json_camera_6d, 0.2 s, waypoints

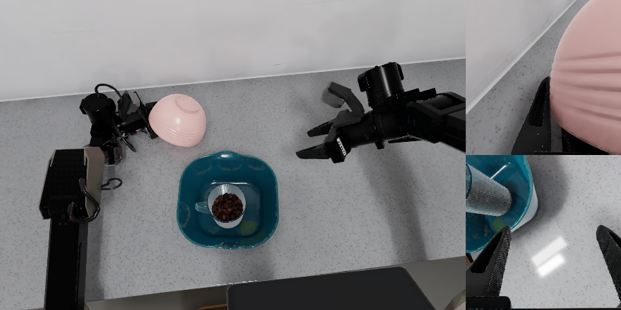R 158 -25 632, -73 19 66, 47 -57 68, 80. L -171 -136 805, 86 -44 27, 50 82 -26, 11. Camera 728, 0 -40 -92
{"right": {"position": [0.158, -0.025, 0.632], "rotation": [-0.506, -0.798, -0.327, 0.465, -0.572, 0.675], "gripper": 0.080}, "left": {"position": [-0.171, -0.136, 0.805], "rotation": [0.106, -0.359, -0.927, 0.503, 0.824, -0.262], "gripper": 0.011}}

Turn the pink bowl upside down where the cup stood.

{"right": {"position": [0.158, -0.025, 0.632], "rotation": [-0.507, -0.797, -0.328, 0.464, -0.573, 0.675], "gripper": 0.080}, "left": {"position": [-0.173, -0.133, 0.808], "rotation": [0.121, -0.368, -0.922, 0.502, 0.824, -0.264], "gripper": 0.029}}
